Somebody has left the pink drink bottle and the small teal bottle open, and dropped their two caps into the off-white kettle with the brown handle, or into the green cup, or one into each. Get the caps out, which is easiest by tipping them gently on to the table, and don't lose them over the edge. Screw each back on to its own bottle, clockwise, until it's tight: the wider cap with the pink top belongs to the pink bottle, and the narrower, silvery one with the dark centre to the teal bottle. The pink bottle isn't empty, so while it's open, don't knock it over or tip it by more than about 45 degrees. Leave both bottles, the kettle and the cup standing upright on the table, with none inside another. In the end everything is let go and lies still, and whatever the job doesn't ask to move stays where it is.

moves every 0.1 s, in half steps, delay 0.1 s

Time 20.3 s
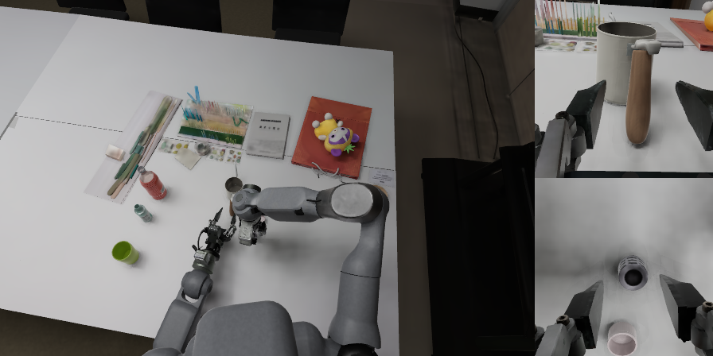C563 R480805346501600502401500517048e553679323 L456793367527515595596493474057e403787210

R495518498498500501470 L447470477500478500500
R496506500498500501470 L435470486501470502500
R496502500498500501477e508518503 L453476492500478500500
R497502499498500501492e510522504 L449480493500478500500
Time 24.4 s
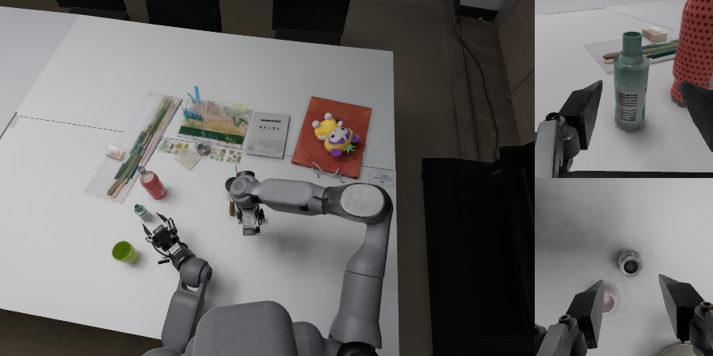C563 R479795351501600501400501492046e558683323 L381787357431518570571500571061e414792218

L486504508500498500500e470494515
L489502509
L491504510501498502500
L492502508
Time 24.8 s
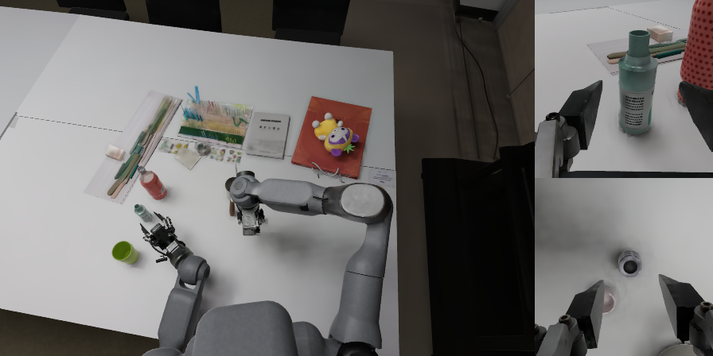C563 R479795351500600501400501491046e558683323 L378789358429518568570501572061e410791220

Re507510501 L497500503
Re507510501 Le486496504
Le486496504
L502496504
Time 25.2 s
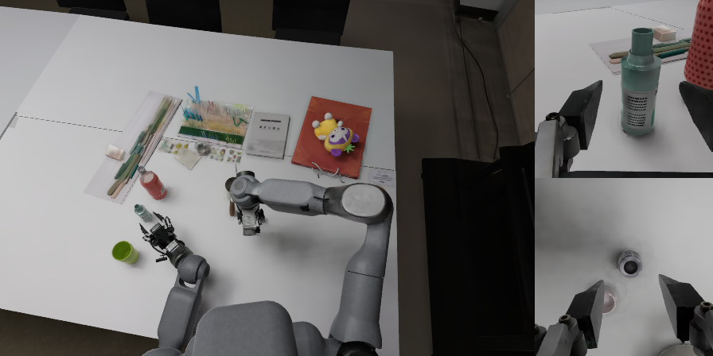C563 R479795351500600501400501491046e559684323 L377789358429518568569501572061e410791220

L502496504
hold
hold
hold
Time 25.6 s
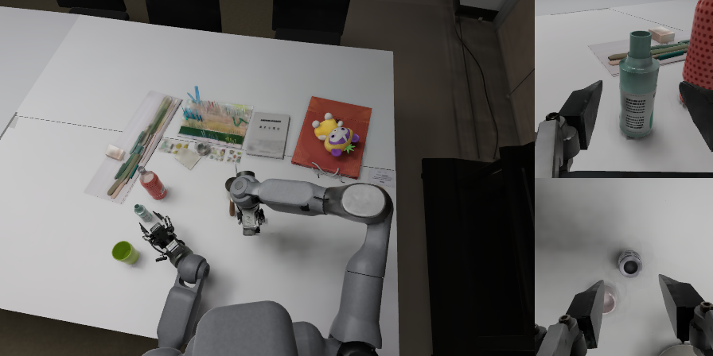C563 R479795351500600501400501491046e559684324 L378789359429518568569501572061e409791221

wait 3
R498530501503498501500 L483516516
R499560503 L467530534
R504562494 L462530529
R502552495 L459530531500498500500
R499544498 L456534539
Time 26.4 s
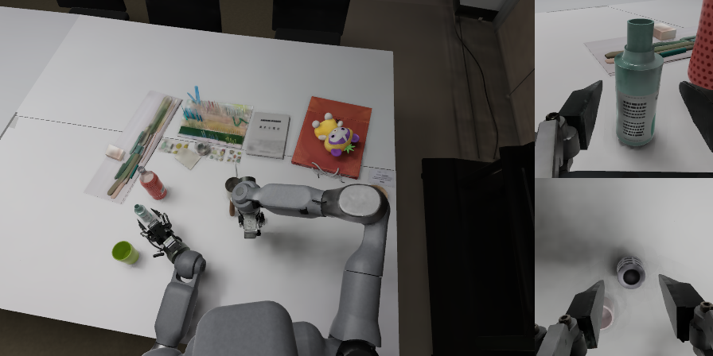C563 R479803351500600503400500491046e558689325 L373793364429518569570500572061e407791224

R501536497 L461528530
R501518497498500501471e502520504 L479514513500498500466
R500506500498500501471e503512501 L494504502499500498466
R498500501498500501478 L497500499500500500474
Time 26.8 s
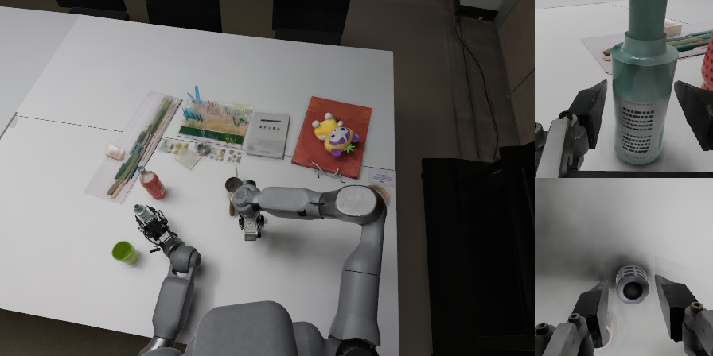C563 R479809351500600502400500490033e557692326 L368798369429518568569500572047e406791228

R499500503500500500492 L497498499500500500488
R498500501500500500492 L499498498500500500488
R499500498500500500492 L499498498500500500488
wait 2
R498474501 L508486499500502500490
R498446501 L516472497500506500490
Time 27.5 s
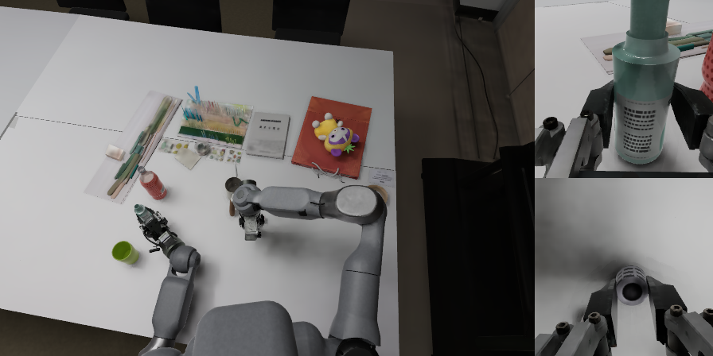C563 R479808351500600501400500491026e558692326 L368797369429518568570500572041e406790227

R491438504503498501490 L543476493502516499490
R488448503503494501490 L564490486502524499490
R488458498500494500490 L572502485500526500490
R484460498500492500490 L572502485500526500490
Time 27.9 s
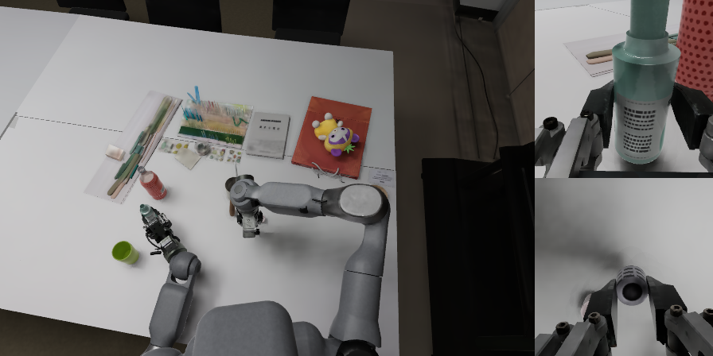C563 R478799351500600501401500488026e558687324 L376794368438518576578500563041e403789222

R478462499500488500490 L574500484500526500490
R476464499503488501490 L572500485500526500490
R476464499503488501490 L574500484499526498490
R477464497500486500490 L574500484499526498490
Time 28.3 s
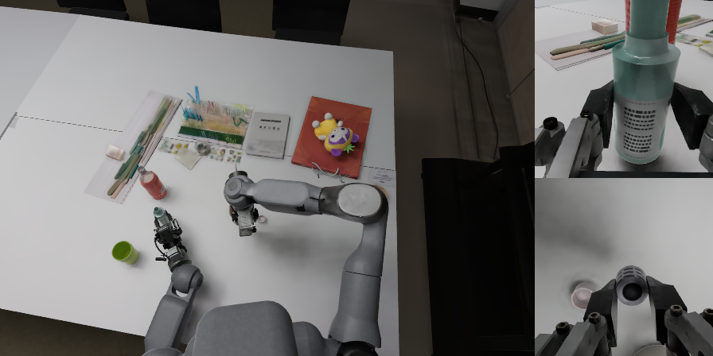C563 R474792350499600501402500481026e556684324 L390794365453518586588500548041e398785213

R475466498500488500490 L572500485500526500490
R477466501503490501490 L572502485500526500490
R476464499503488501490 L574502484500526500490e486482471
R477464497500488500490 L572500485500526500490e489484474
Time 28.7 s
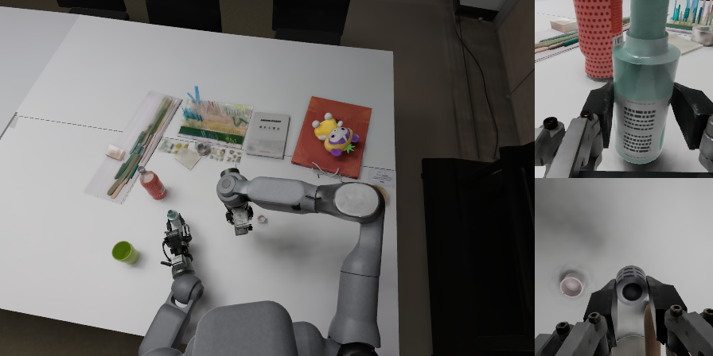C563 R470785349499600501404500472026e553681324 L405794362470518594595500531041e393781207

R475464498500488500490 L569500484499524498490
R474464500502488499490 L571500483500526500490
R476464499503488501490 L571500483500526500490
R475464498501488502490 L569502484500526500490
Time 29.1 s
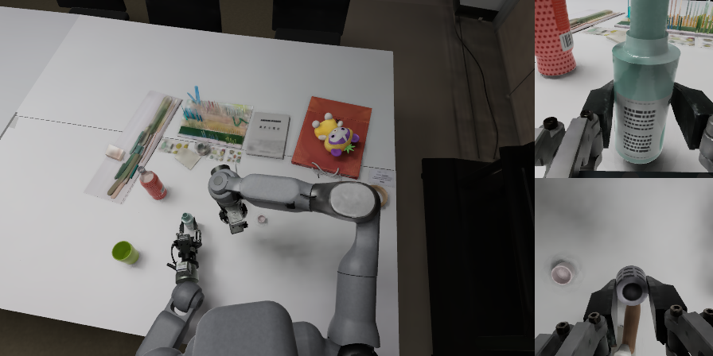C563 R465779348500600501407500464026e549678323 L419794359488518598599500513041e389777203

R475464498500488500490 L574500484499526498490
R476466499502488499490 L569502484499524498490
R476464499503488501490 L571500483500526500490
R475462498501488502490 L573500482500526500490
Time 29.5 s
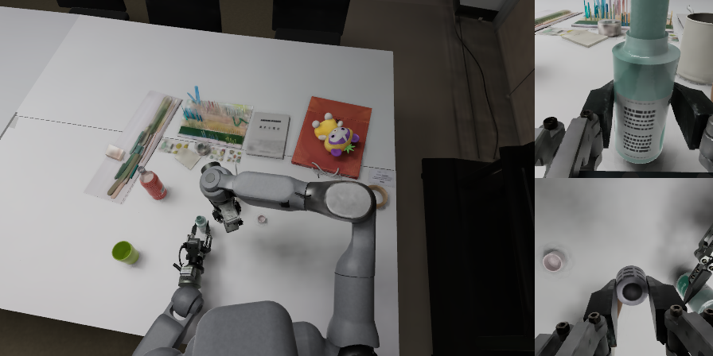C563 R460773347499600501410500456026e546675322 L433794357505518598600500494041e385773203

R476464499500488500490 L569500484500524500490e494494501
R486480502502494499490 L570498485502526499490e495498504
R494492502 L566498487501524497490
L558500488500520500490
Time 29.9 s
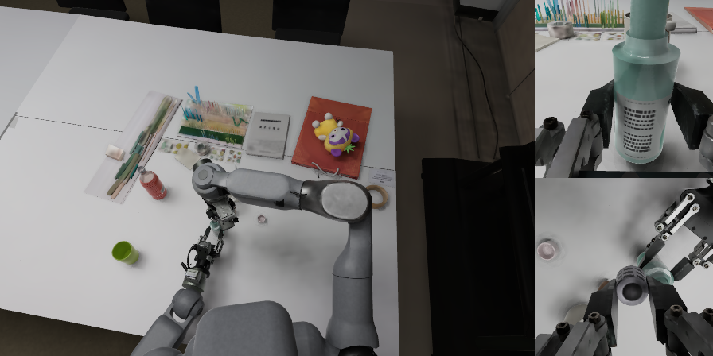C563 R457768346499600501413500451026e543673321 L448794353524518596597500476041e382772203

L540500492500514500490
R501508502 L532504493500512500490
R501516502 L528508495500512500490
R499522498 L526510495500510500490
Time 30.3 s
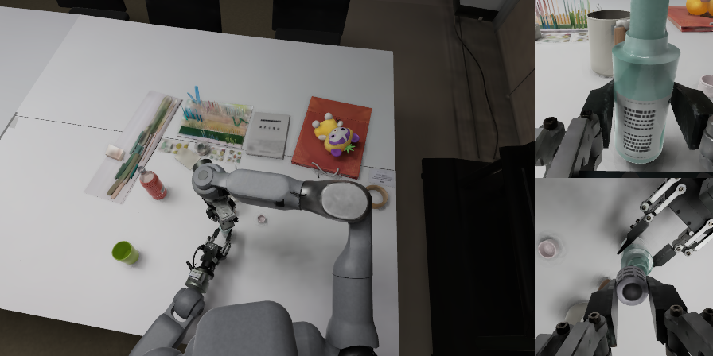C563 R457768347499600502413500451026e543673322 L456795351534518592594500466041e381771205

R501520497 L521508498500508500490
R501514497 L513504499
R502512499 L503504501
R502516499 L503506501
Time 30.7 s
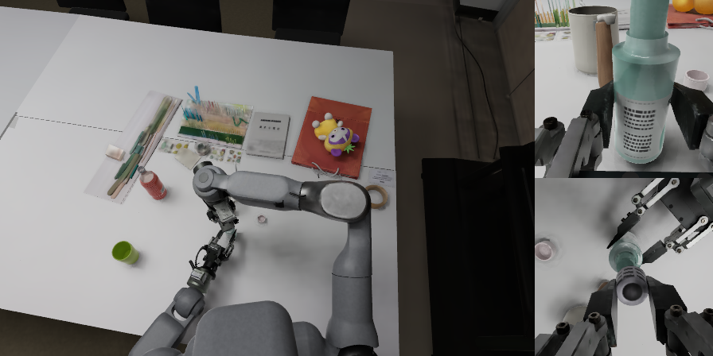C563 R457771346499600502413500451026e543675322 L459796350538518591592500461041e380771206

R502520499 L503506501
R503520497 L503506501
R501518497 L503506501
R502512499 L503504501
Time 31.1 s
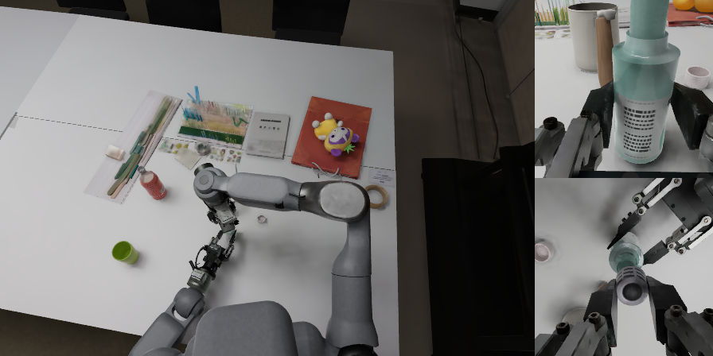C563 R457774346499600502413500451026e543677323 L459797350538518591592500461041e380771206

R502508499
R502504499
R502504499
R502504499
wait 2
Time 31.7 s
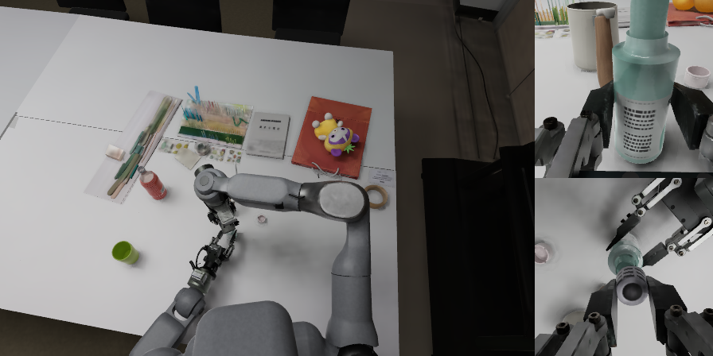C563 R457775346499600502413500451026e543677323 L460798351538518591592500461041e380771206

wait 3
R505510502
R510520502497500499490
R509520501
R503516503
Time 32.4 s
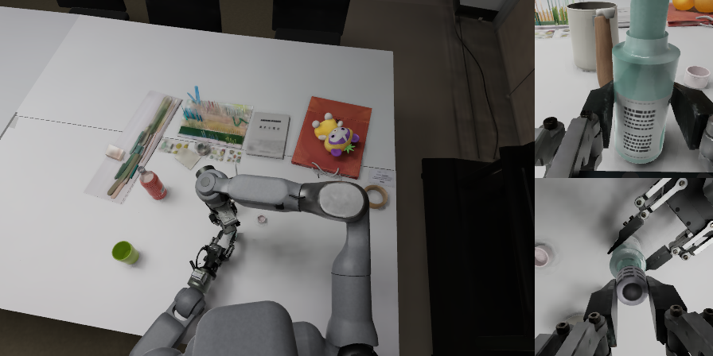C563 R458777346500600501413500450026e543678324 L460798351538518591592500461041e381771206

R501514502
R501518502
R501520502
R500518500
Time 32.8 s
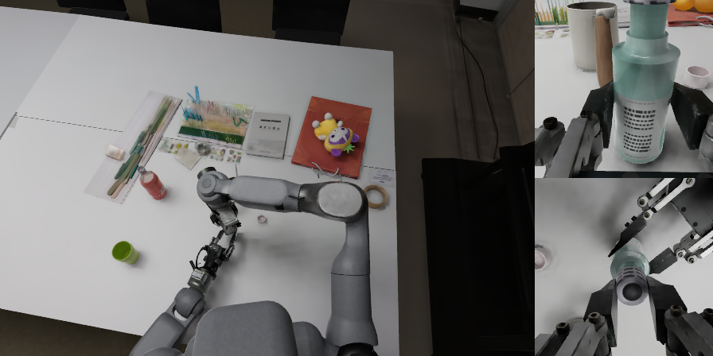C563 R458781346500600501413500450026e543680324 L460798351538518591592500461041e381771206

R500512500
R500512500
R500514500
R500516500
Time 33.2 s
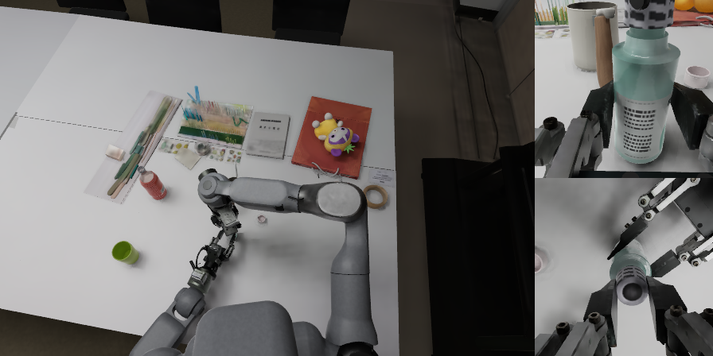C563 R458783346500600501413500450026e543682325 L460798351538518591592500461041e381771206

R502516499
R502514499e504516505
R503514497498532501490
R503514497498562501490
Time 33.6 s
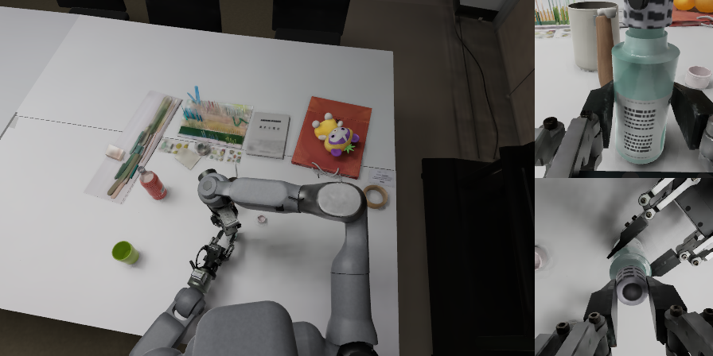C563 R458783347499600501411500454026e543683325 L459798351538518591592500462041e381772206

R504514498497570499490
R504514498499570498490
R504514498499570498490
R506514498499570498490e490488498
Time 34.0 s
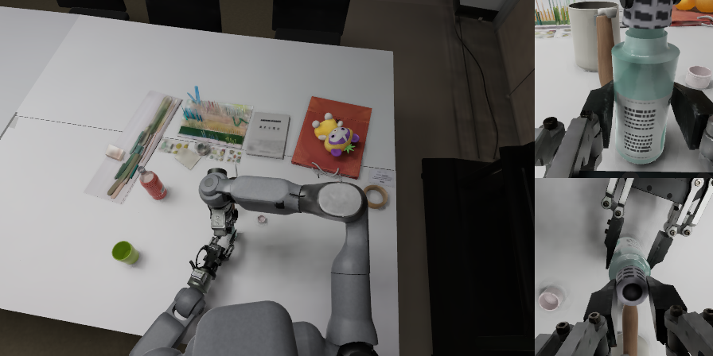C563 R457783347498600501400498503026e544682325 L459798351538518591592500462041e381772206

R506514498499570498490e490490498
R506514499498570496490
R506512499498570496490
R506510499499570498490
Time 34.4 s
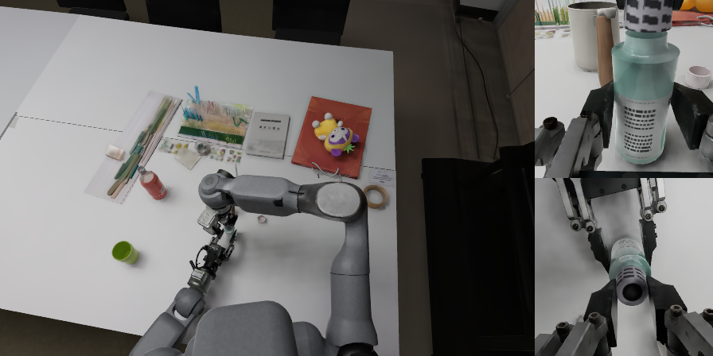C563 R458783347499600501415499553026e543680324 L459798351538518591592500461041e381772206

R504510500499570498490
R504508498498570501490
R504506498498564501490e447398457
R507506501500554496490e408366433
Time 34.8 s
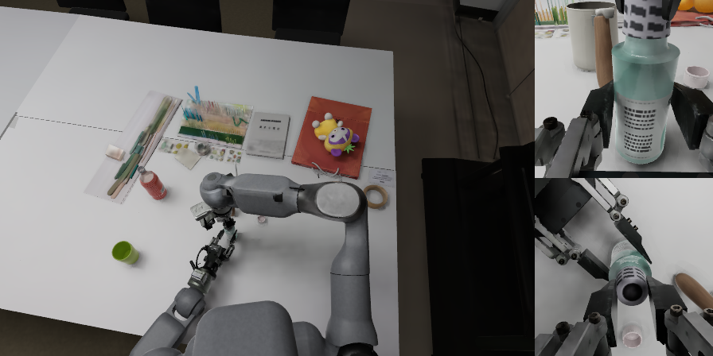C563 R458784347498600499453500588026e541678323 L460798350538518591592500461041e381771206

R508504503504530494490e427412451
R510504502504510494490e464464476
R509504501
R506506499
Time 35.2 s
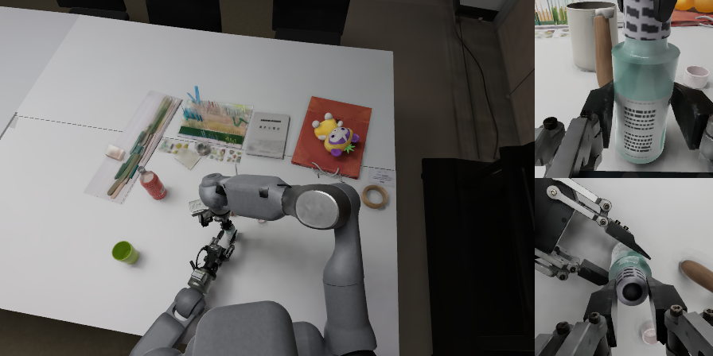C563 R458784347500600501470499595026e531663316 L460798350538518591592500461041e381771206

R506506499
R506504499
R506504499
R506506499
R506506499
R506504499
R506504499
R506506499
R506506499
R506504499499500498515
R506504499499500498515
R504504500499500498512
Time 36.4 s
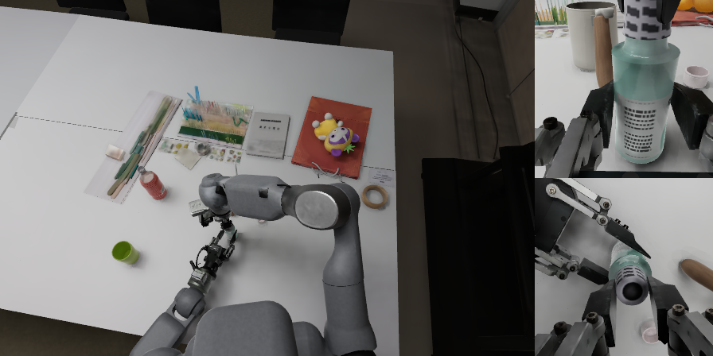C563 R459785347500600501470499595032e531663316 L460798350538518591592500461041e381771206

hold
hold
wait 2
R500498500501460502500
R500498500500418500500
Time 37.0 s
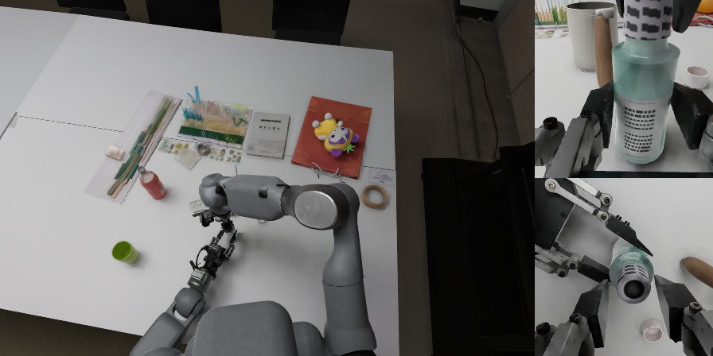C563 R459785347500600501464500593039e531663316 L460798351538518591592500461041e381771206

R506498498499406498500
R501498497500406500500
R502500499500406500500e526528519
R504498498499406498500e535540526
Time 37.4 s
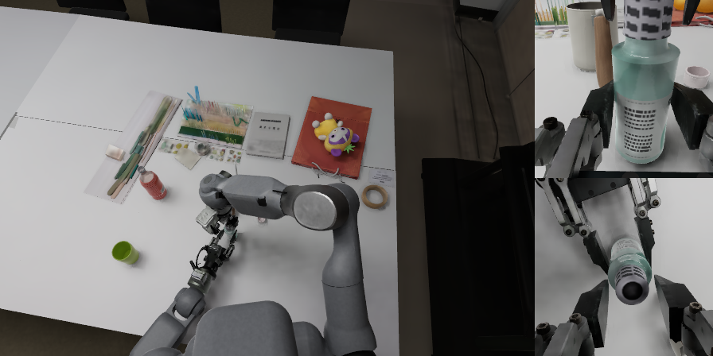C563 R459785348501600502413500549039e531663315 L460798351538518591592500461041e381771206

R492500492494406502500
R493498494497406503500
R495496498499406503500e531542522
R498496496498408501500e539558529
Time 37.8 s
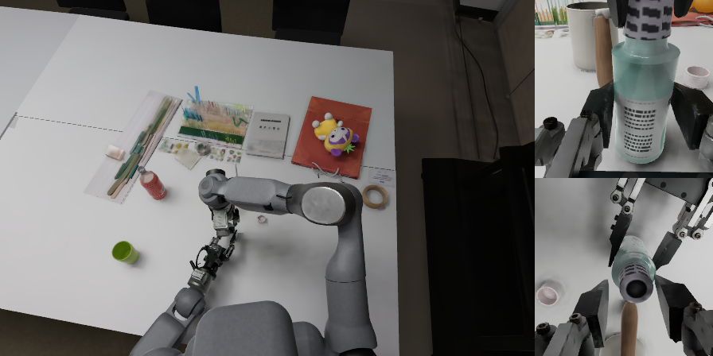C563 R459785348501600502402501480039e535669319 L460798351538518591592500461041e381771206

R492500491495448504478
R492500492497488503478
R495498498499500503483
R501500502500500500491
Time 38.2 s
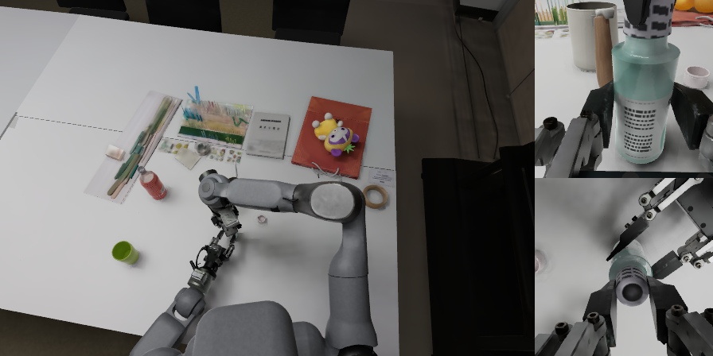C563 R458785346499600500413500450027e540675322 L460798351538518591592500461041e381771206

R501500502500500500492
R501498502500500500492
R500500500
R500502500
R501502502500532500490e510520509
R500502500500562500490e512520508
R500502500500572500490
R503502501500572500490
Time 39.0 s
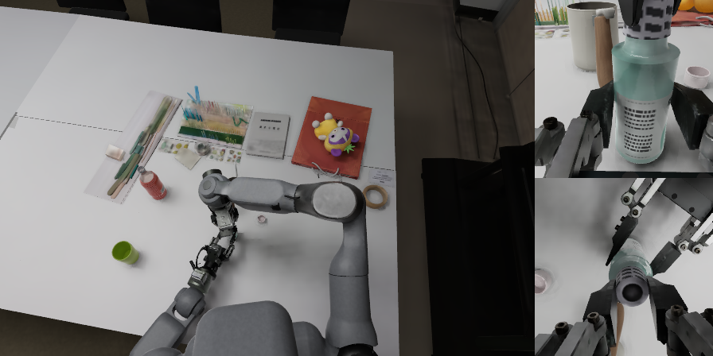C563 R458785347499600500403500478027e541677323 L460798351538518591592500461041e381771206

R503502501500542500490
R504502500500510500490
R504502500
R503502501
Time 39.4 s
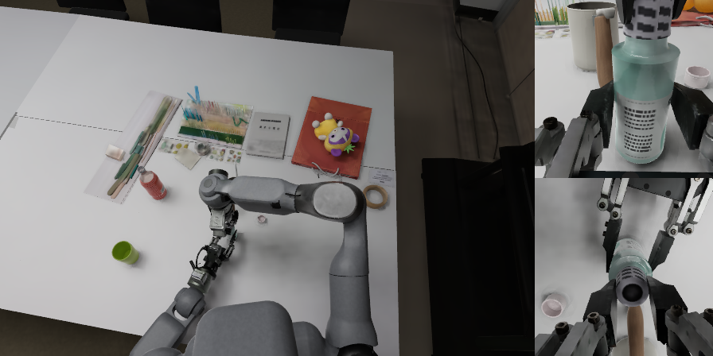C563 R458785347499600500400499502026e541677323 L460798351538518591592500461041e381771206

hold
R503502501
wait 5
R503500501499532498490
R501500502499562498490
R501500502502572499490
R501500502502572499490
R501500502500540500490
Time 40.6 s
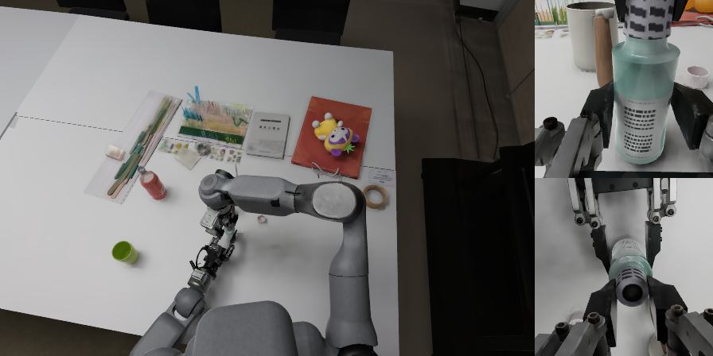C563 R458785347500600501410500544026e541677323 L460798351538518591592500461041e381771206

R501500502500510500490e506512504
hold
hold
hold
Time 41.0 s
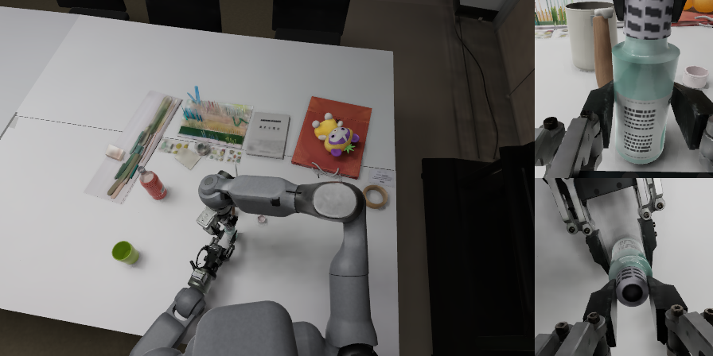C563 R458785347500600501415500553026e541678323 L460798350538518591592500461041e381771206

hold
R501500502500532500490
R499500503500564500490
R499500503500574500490
R497500499499572503490
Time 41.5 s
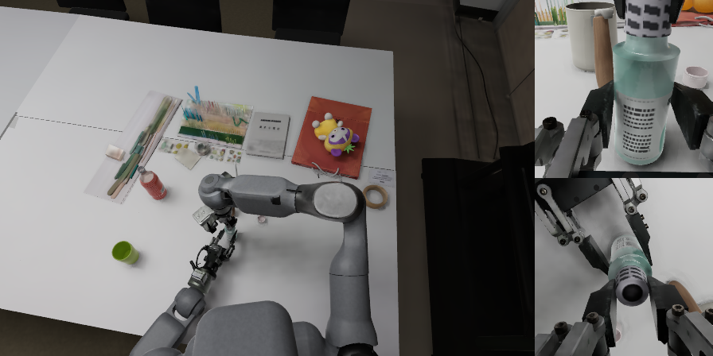C563 R459785348501600501435500576027e541678323 L460798350538518591592500461041e381771206

R497500497499540503490
R503500501503508497490
hold
hold
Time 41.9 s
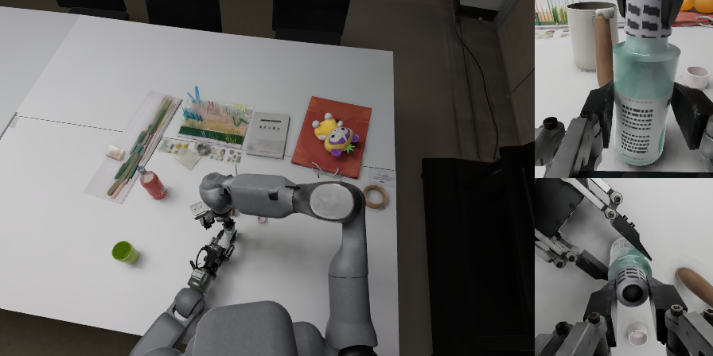C563 R459785347500600500455500589026e539674322 L460798351538518591592500461041e381771206

hold
hold
R500500500500500500522 L500500500500500500522
R500500500500500500522 L500500500500500500522
R497498499500498500517 L500500500500500500518
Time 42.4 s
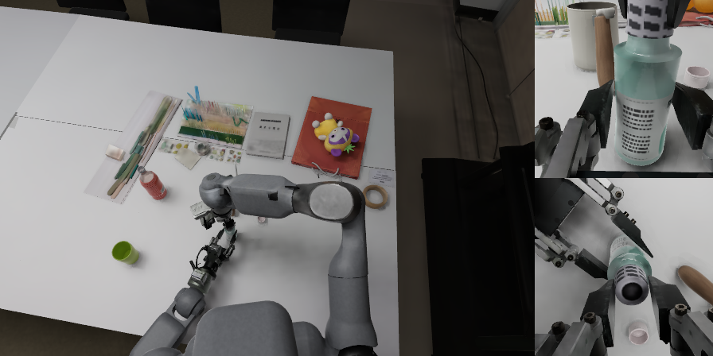C563 R459785348501600501456500590035e539674322 L459798351538518591592500461049e381771206

R495496498501498502506 L502500499500500500506
R494496496
R495498498
hold
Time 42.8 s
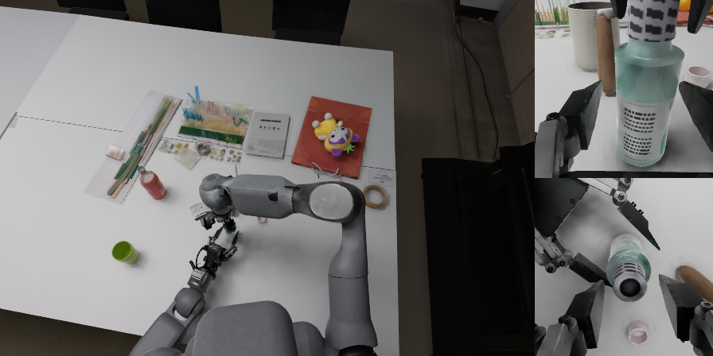C563 R459785347501600501455499589047e539674322 L459798351538518591592500462061e380771206

hold
R502468499497500503500 L491490473
R505440502 L480478448
R506422508498502505500 L474472435
R502448506e506454478 L485480459
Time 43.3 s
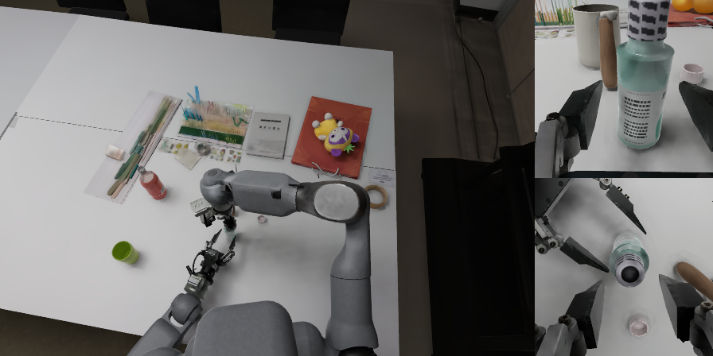C563 R460778347499600499455500589047e542671320 L457795344538518591592500462061e377766202

R517466510495502513500e540468483 L494472461494502496486
R539476514492502521500 L497458453489502494486
R542478517490506522500 L500454454490504496489
R542478512487506525500 L524452475482506493500
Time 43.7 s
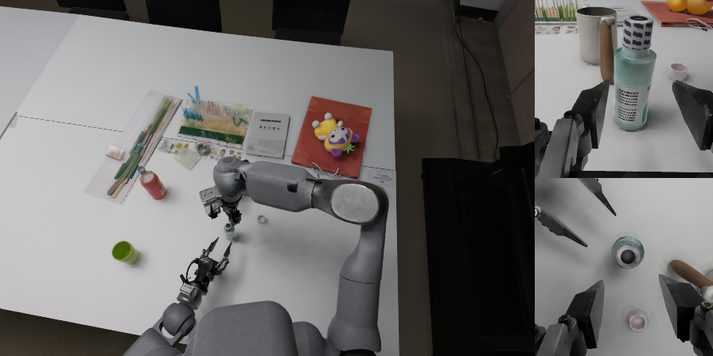C563 R463770349488599495456500590047e551666317 L455790336539522589592496461050e371757197

R544476505485504530500e597510483 L543448493471506488500e502518519
R537486506489504520500e564500481 L535446505485506491500e510526518
R541488509491504519500 L540448511485504496500
R541482504488504529500 L552464510472504497500
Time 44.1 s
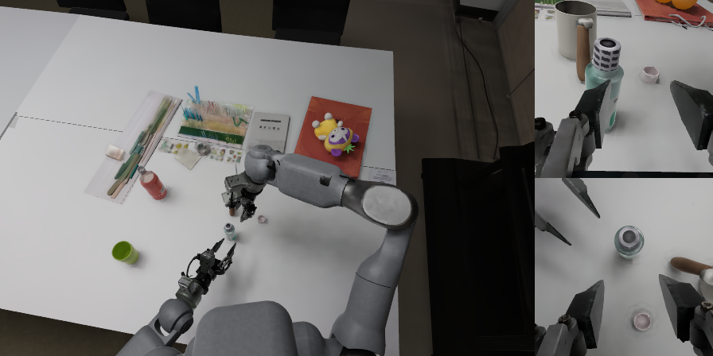C563 R470766350470595487458500591047e567669315 L461784333543535583590484460048e371758201

R541488509490508522500 L549452512485504496500
R538488501488506523500 L548468521484502503500e526562606
R540482496487504530500 L559490525471500508500e487526695
R536492504492508521500 L549476523487504505500
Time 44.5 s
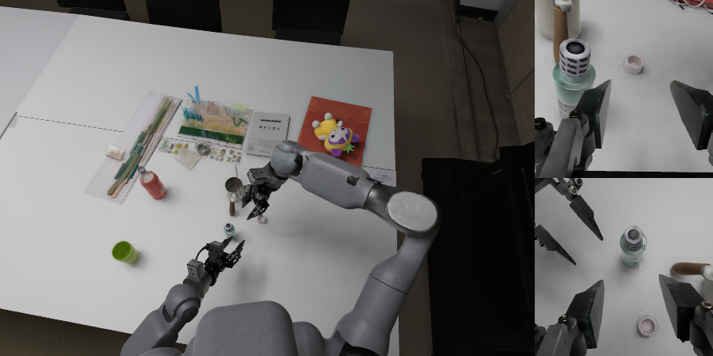C563 R477762351453586481460499592047e581674311 L470780335543551574590475464048e377770218

R534492498492508521500 L536496528486502513500
R538484492487506531500 L544520531472496516500e517482688
R557486502485510537500 L545518548474496522500e542478700
R557488502487510536500 L537524552475496524500
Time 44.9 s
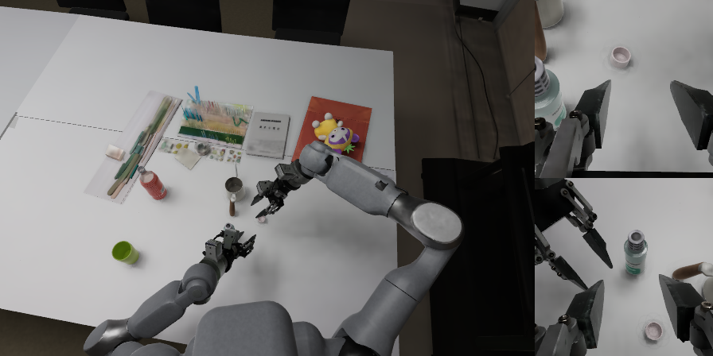C563 R485759351436574478465498594047e595682305 L479782340538566565592477469048e378770253

R556488498487512536500 L527534554473494524500
R555488496488512538500 L525536553473494524500e535416648
R556492494490512537500 L514540553473492524500e503356651
R554492494489512535500 L498538562475490528500
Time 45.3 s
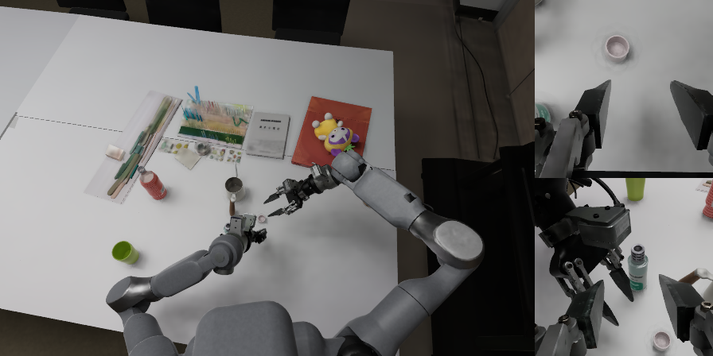C563 R495755351417552478473497596047e608692296 L486789347524583550596486476048e390761283

R554494494489512535500 L499540559475490528500
R550496494490512533500 L499538555476492525500e552392586
R535502496492508521500 L493524540486494517500
R530502494493508520500 L489508524497494508500
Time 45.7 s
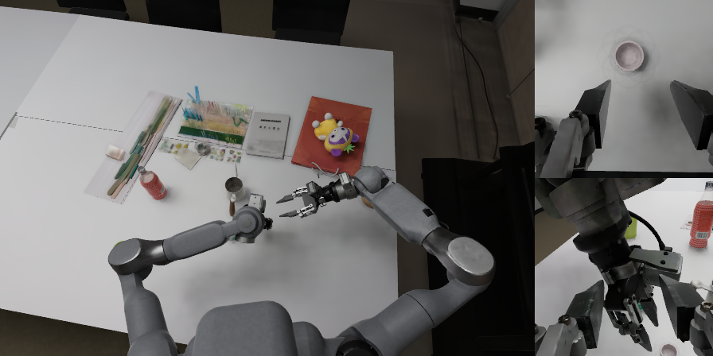C563 R504753350406529482481497598047e615700287 L487797356508594535598499482048e395737304

R530496494494508522500 L494504507e495456513
R534502492493508520500 Le491444515
R520504496497504512500 L492498506
R516504496496504510500 L493500503
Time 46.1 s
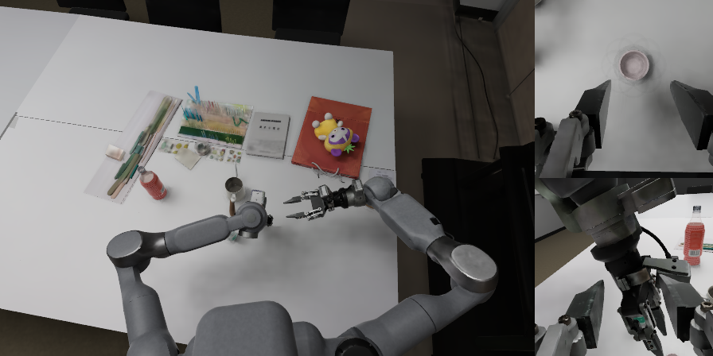C563 R509752349402515486486498599047e618704283 L487798358506594534599500483048e396729307

R516498496496504510500 L496500500e494456507
R518502497496504510500 Le494438511
R516500497498504510500 L492496506
R516502496498504510500
